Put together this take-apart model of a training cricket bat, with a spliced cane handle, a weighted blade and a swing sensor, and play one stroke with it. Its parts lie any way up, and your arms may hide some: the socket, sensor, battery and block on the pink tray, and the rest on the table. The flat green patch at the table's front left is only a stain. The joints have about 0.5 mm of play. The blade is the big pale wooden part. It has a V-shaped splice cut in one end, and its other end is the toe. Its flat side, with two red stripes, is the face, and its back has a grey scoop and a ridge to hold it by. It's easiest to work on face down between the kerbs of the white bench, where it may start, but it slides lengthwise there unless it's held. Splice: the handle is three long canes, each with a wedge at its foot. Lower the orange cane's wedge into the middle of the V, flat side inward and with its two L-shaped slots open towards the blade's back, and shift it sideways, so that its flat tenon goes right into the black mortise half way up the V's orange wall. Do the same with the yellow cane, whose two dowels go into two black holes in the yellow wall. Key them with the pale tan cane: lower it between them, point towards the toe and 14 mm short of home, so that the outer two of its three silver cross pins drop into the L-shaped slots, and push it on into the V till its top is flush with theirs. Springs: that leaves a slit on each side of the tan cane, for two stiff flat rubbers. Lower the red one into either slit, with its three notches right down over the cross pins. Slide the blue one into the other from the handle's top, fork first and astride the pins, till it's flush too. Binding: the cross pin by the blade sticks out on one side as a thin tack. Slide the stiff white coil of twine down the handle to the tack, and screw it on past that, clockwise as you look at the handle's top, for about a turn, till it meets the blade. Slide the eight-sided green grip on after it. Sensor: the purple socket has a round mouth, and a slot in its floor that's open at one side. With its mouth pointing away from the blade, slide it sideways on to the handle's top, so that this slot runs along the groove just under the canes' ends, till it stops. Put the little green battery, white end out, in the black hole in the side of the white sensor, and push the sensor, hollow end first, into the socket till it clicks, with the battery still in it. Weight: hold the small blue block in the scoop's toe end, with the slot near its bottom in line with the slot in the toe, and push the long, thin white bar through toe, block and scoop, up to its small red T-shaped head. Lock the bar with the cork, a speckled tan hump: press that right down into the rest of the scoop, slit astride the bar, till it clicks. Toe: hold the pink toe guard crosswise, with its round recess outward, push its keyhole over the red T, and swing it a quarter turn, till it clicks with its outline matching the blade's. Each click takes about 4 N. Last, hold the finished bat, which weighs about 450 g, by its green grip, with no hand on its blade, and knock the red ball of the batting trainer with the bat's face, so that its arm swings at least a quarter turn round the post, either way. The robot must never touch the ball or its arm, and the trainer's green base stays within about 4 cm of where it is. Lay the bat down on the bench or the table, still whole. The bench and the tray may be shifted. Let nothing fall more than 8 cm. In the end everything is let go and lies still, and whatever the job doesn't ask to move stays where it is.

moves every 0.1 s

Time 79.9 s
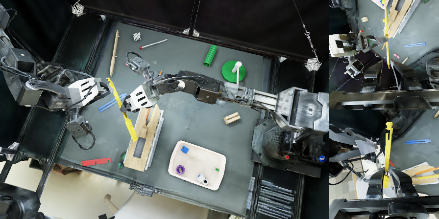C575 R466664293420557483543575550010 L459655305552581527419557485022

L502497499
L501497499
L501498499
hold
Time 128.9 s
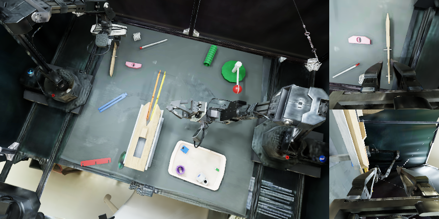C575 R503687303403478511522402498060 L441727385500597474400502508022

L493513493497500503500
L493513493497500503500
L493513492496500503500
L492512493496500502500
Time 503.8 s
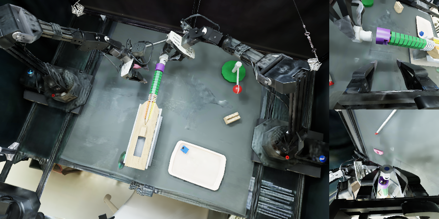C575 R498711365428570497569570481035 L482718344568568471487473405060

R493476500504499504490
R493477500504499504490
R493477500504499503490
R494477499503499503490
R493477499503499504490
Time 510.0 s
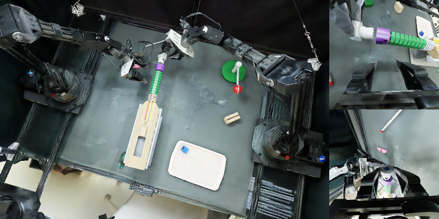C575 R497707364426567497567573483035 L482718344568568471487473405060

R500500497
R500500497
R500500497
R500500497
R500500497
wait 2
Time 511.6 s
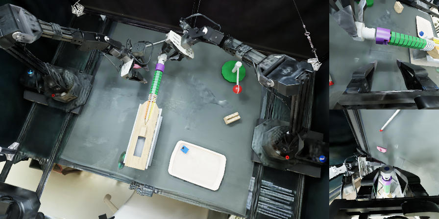C575 R497708363426567497567573483035 L482718344568568471487473405060

R500503499
R500503499
hold
hold
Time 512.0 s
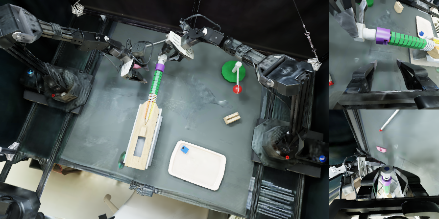C575 R497708363426567497567573483035 L482718344568568471487473405060

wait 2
R500501499
R500501497
R499500496
R499500496
R498498496
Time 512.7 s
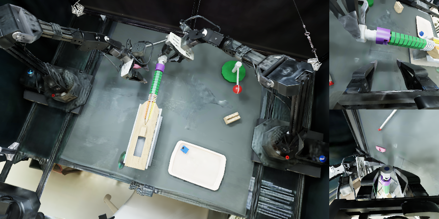C575 R497709362426567497567572483035 L482718344568568471487473405060

R498498496
R497498494
R497498493
R497499491
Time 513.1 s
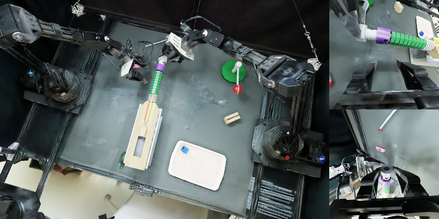C575 R497709362426567498567572482035 L482718344568568471487473405060

R496498490
R495497489
R495498488
R496499491
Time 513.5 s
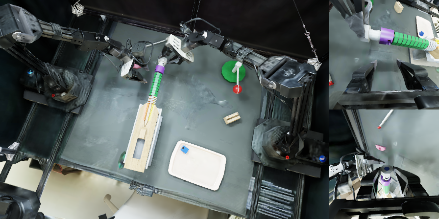C575 R497709360426568498567572482035 L482718344568568471487473405060

R496499494
R496498495
R496498495
R496498495
R496498495
R496498495
R497498496
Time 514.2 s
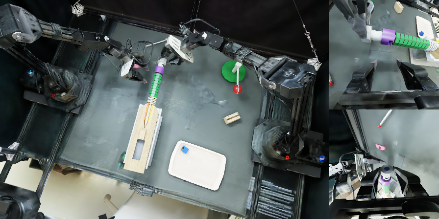C575 R496709359426567498567572483035 L482718344568568471487473405060

R498498497
hold
hold
R501501502
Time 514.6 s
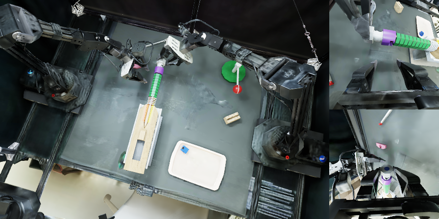C575 R495708358426567497567573484035 L482718344568568471487473405060

R502501503
R502501503
R502501503
R502501503
R501501502
R501501502
R501501502
R501501502
R501501502
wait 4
L495486501
L491471502
L491460498503503498500
L493458495505507497500
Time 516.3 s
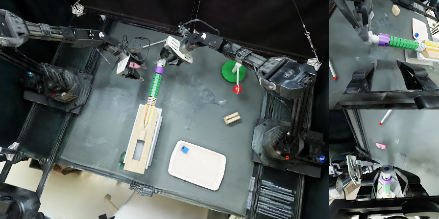C575 R495708358426567497567573484035 L479709343567568470486472405060

L497461485508513495492
L500463477510517494492
L502467470510520495489
L503471467510522496492
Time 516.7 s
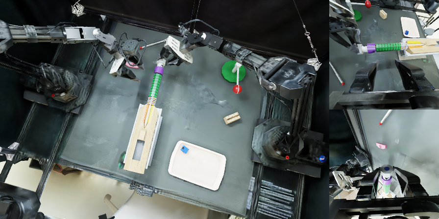C575 R495708358426567497567573483035 L478698335564568464466483408048

L503474468510521497489
L502476468509521498492
L502478468510521499489
L503480469510521499492
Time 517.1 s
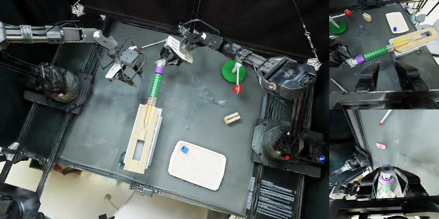C575 R495708358426567497567573483035 L477691324554572456443492418034

L503481468510520499489
L503483469510520500492
L503486469511520500489
L502488469511520501492
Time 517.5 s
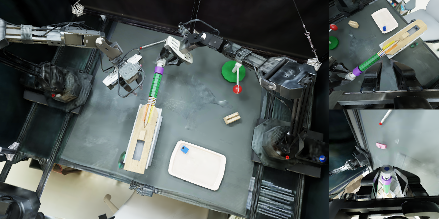C575 R495708358426567497567573483035 L477687313541578453425501434021

L503489468511519501489
L503491468511519501492
L503492468512519501492
L503494468513519501495
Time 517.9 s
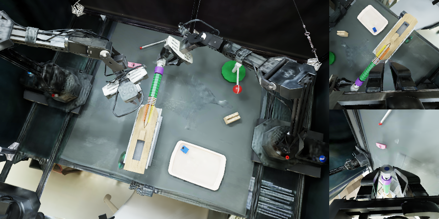C575 R495708358426567497567573483035 L476685303528586457411506454007

L503496467513518501500
L503497466513518501500
L503499466514517501495
L503500466515517501495
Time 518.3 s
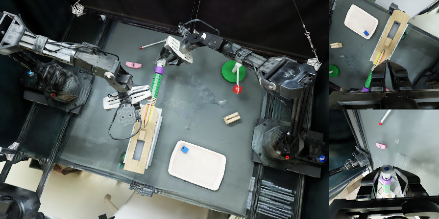C575 R495708358426567497567573483035 L476685292516593467403509476000

L503502466515516500500
L503504465515515499500
L503506464516515499500
L503507465516514498500
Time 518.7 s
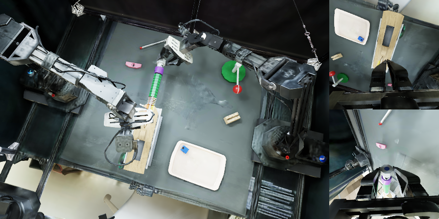C575 R495708358426567497567573483035 L476689281510598484401510497000

L503503476511509498500
L503504479509507498500
L504505481509507498500
L504504483507506498500
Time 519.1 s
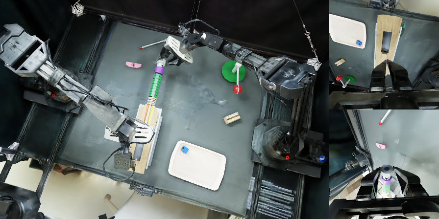C575 R495708358426567497567573483035 L476692274509600496401509507000

L502503484506505498500
L503502487505504497500
L503502488504503497500
L502500490502502498500
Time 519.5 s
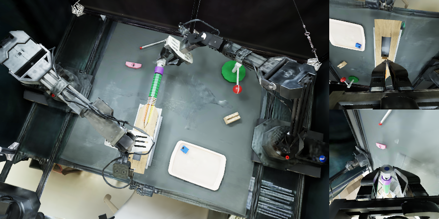C575 R495708358426567497567573483035 L475695271509600502401509512000

L502499491502502498500
L503499491502502498500
L502500490503503498500
L502500489503503498500
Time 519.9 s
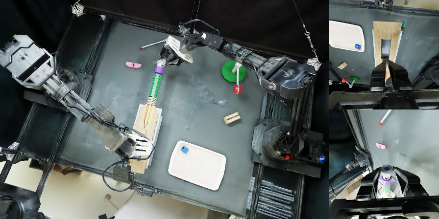C575 R495708358426567497567573483035 L476697270509599506401508515000

L502499490502502498500
L502496492
L502494494
L503494495
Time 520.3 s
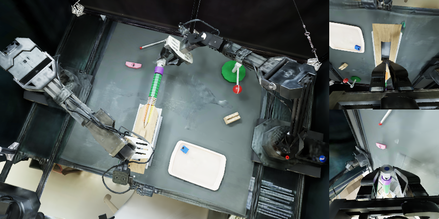C575 R495708358426567497567573483035 L475698268509599508402508516000

L503494496
L502494495
L502494495
L503494496
L503494496
L502494495
L502494495
L503494496
L503494496
L502494495
L502494495
L503494496
L503494496
L502494495
L502494495
L503494496
L503494496
L502494495
L502494495
L503494496
L503494496
L502494495
L503500496498501497500
L505505497497500496500
L503505498498500496500
L504504499498500496500
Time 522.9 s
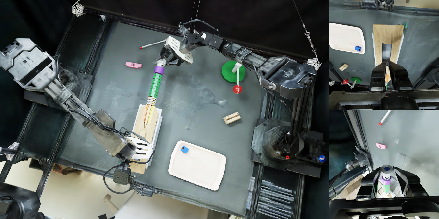C575 R495708358426567497567573483035 L476700268511599507402510516000

L503503500498500497500
L504503500498500497500
L504500501498499497500
L503497502498499497500
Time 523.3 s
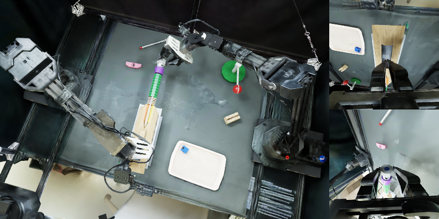C575 R495708358426567497567573483035 L476703268512599506402511516000

L504495504
L505493505
L505491506498500497500
L504491504
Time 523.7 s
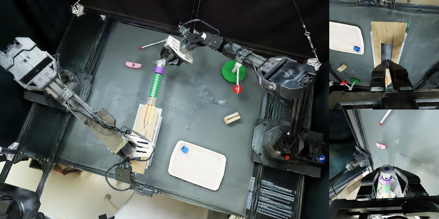C575 R495708358426567497567573483035 L477704270512599506402511516000

L504491502
L503491501
L503491500
L503491500
L503491500
L503491500
L503491500
L503491500
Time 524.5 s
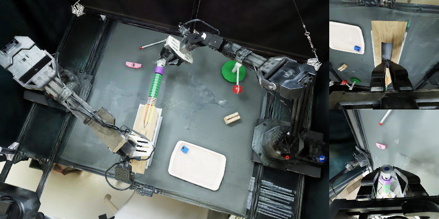C575 R495708358426567497567573483035 L477703270513599505402512516000

L503492500
L502496500
L501498501
L501498500
L501498500
L501498500
L501498500
L501498500
L501498500
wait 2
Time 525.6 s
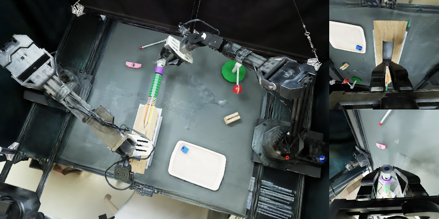C575 R495708358426567497567573483035 L477702270514599504402513516000

hold
R500499499 L501501501
R500499498 L501501502
R500500497 L501501503
R500501496 L500502504
R500500495 L500502502
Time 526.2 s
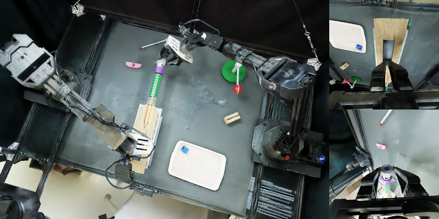C575 R495708358426567498566573483035 L478702271514599504402514516000

R499500493 L500502502
R499500491
R499499490
R499500488 L500500501
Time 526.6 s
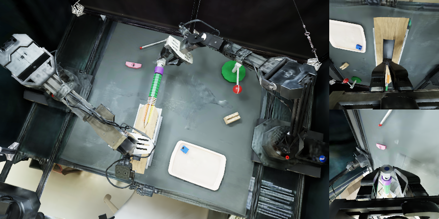C575 R495708358426567498566573482035 L478702271514599504402514516000

R497499487 L500500502
R497499486 L500501502
R496499484
R496500483
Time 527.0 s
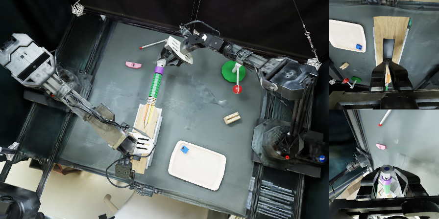C575 R496708358426567499566573482035 L478702271514599504402514516000

R496500483 L499501502
R495500481 L499501502
R495500480499497500490 L500501502
R495500482499497499490 L500501502
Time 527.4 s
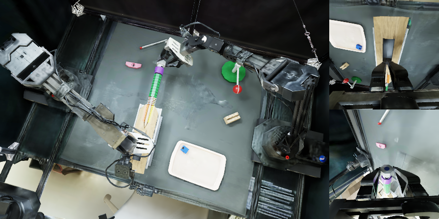C575 R495708356426567499566573481035 L478702271515599504402514516000

R496500486500497499490 L501501502
R496500487500497499490 L501501502
R496500487500497500490 L501501502
R496500487500497500490 L501501502
R496500487500497499490 L501501502
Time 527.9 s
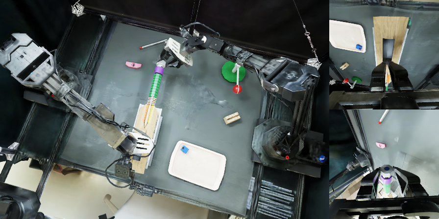C575 R495708356426567499566573481035 L478702271515599504402514516000

R496500486500497499490 L501501502
R496500487500497499490 L501501502
R496500487 L500501502
R496500487 L500501502
R496500487500497500490 L500501502
R496499487
R497500487
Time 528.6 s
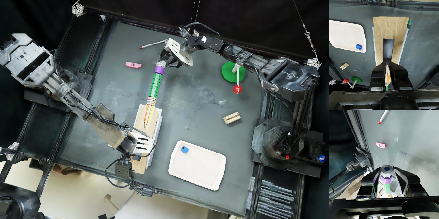C575 R495708356426567499566573481035 L478702271515599503402514516000

R497500488
R497500488
R497500488
R497500488
R497500488
R497500489
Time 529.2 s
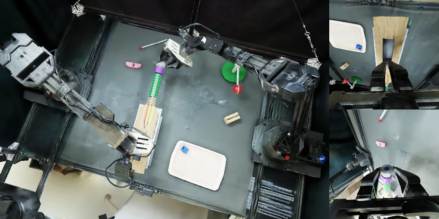C575 R495708354426567498566573482035 L478702271515599503402514516000

R498500492
R499500495
R499500497
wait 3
R499500497
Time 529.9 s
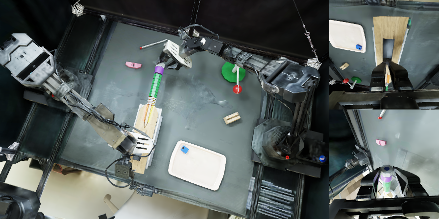C575 R494708352426567497566573483035 L478702271515599503402514516000

R499500497 L501500502
R500500497
R500501496
R499500495 L501500502
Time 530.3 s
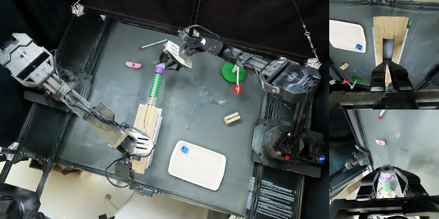C575 R494708352426567498566573482035 L478702271515599503402514516000

R498499494 L501500502
R498500494 L501500502
R498500494 L501500502
R497499494 L501500502
R497500494 L501500502
R497500494 L501500502
R497500494 L501500502
R497500494 L501500502
R497500494 L501500502
R498499495 L501500502
R497500494 L501500503
R497500494 L501500503
R497500492 L502500504
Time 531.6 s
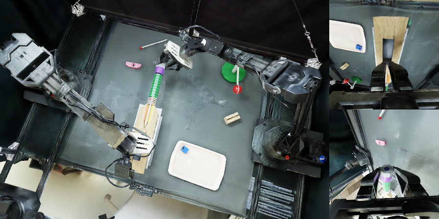C575 R495708352426567499566573482035 L478702271514599503402514517000

R497500492 L502500504
R496500491 L502500504
R495500490 L502500505
R495500490 L502500505
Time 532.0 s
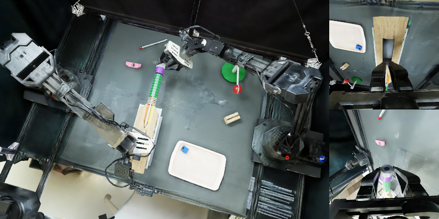C575 R495708352426567499566573482035 L478702271514599503402514517000

R495500491 L502500504
R495500491 L502500504
R495500491 L503499504
R495500491 L502500504
R495500491 L502500504
R495500491 L502500504
R495500491 L502500504
R496500493 L502500503
R496500494 L502500502
R496500495 L501500501
R497500497 L501500500
R498501498 L501499499
R498500500 L501499498
R498500502 L500497496
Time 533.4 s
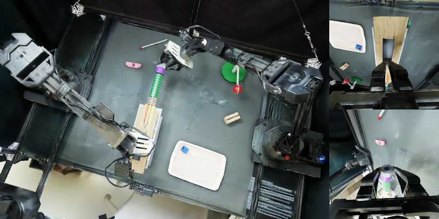C575 R495708352426567498566573482035 L478702271514599503402513517000

R499501503 L500496495
R498501503 L500497495
R498502503 L501498495
R498503503 L501499495
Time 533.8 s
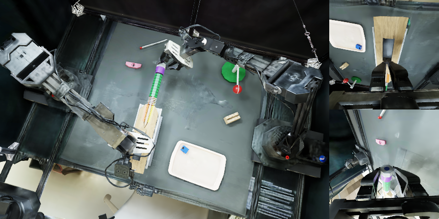C575 R495707352426567498566573483035 L478702272514599504402513516000

R498503503 L501499495
R498503503 L501499495
R499503503 L501499495
R499503503 L500499495
R499503503 L500499495
R499503503 L500499493
R499503503 L499499490
R499503503 L499496487
R499503503 L498494486
R499502504 L497487485
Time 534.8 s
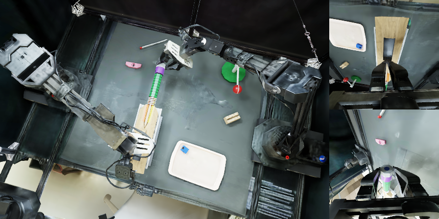C575 R495708352426567497566573483035 L478700271514599505402513515000

R500502505 L496484485
R501501505 L495483484
R502501505 L495488484
R502501506 L495489484
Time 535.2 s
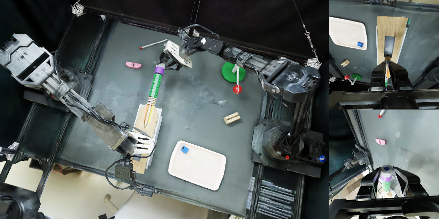C575 R494708352426567497566573483035 L478696272513599506402512514000

R502500506 L495488483
R503500506 L494487483
R502500506 L494487483
R502500507 L494487482498502500500
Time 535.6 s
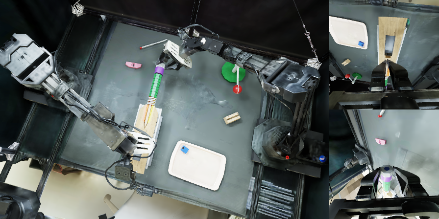C575 R494708352426567496566573483035 L479694271513599507402512514000

R503500507 L494487482498503499500
R503500507 L493492482498503499500
R503501507 L493495482498503499500
R503501507 L493495482498503499500
R503500507 L493496483498503500500
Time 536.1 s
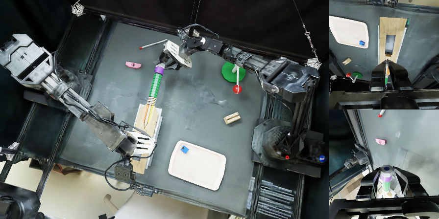C575 R494708352426567496567573483035 L479692271513599507402512513000

R503500507 L493496483498503500500
R503500507 L493497483497503500500
R503500507 L493497483497503499500
R503500507 L494497483498503499500
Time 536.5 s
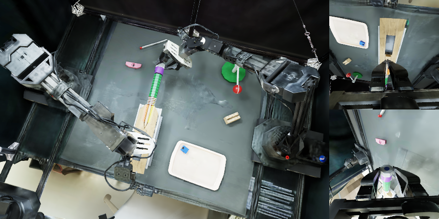C575 R494708352426567496567573483035 L479691271513599507402512513000

R503500507 L493497484498503499500
R504501507 L493497483498503500500
R503500506 L493498483498503500500
R503500506 L493498483498503500500
R503500506 L493498483498503499500
R503500506 L493498483498503499500
R503500506 L493498483498503499500
R503500506 L493498483498503500500
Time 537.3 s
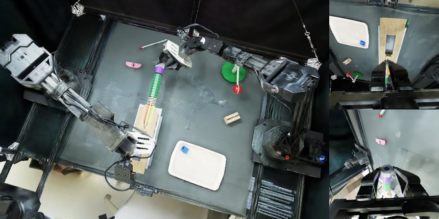C575 R494708352426567496567573483035 L479691271514599507402513513000

R503500506 L492498483498503500500
R503501504 L495498486498502500500
R503501504 L496499489
R502499504 L496499489
R502499504 L496499490
R502500504 L496499490
R502500504 L496499490
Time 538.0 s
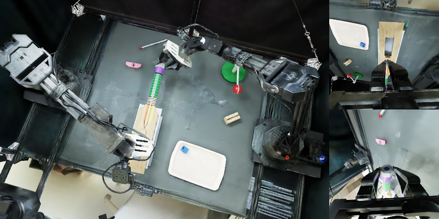C575 R494708352426567496567573483035 L478691269514599505402513515000

R502500504 L497499491
R502500504 L498500494
R502500504 L500501497
R502499504
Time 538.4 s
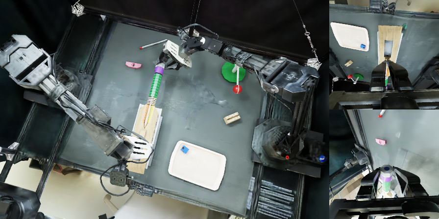C575 R494708353426567496567573483035 L477691267514599505402513515000

R502501502
R502500502
R502500503 L504493506499492500514
R502500503 L508483513498484500506
R502501502500501499506 L512481519498479500500
R502501502 L514482523498477500500
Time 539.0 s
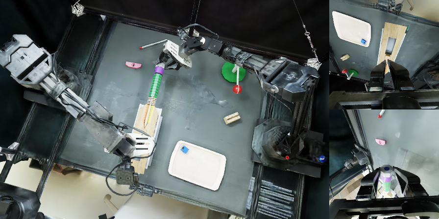C575 R494708353426567496567572483035 L479686270513599505401513497003

R502500502501500500514 L514485524498477500500
R501500502501500500511 L512487523498477500500
R501500502501500500509 L512489523498477500505
L512491523498477500505
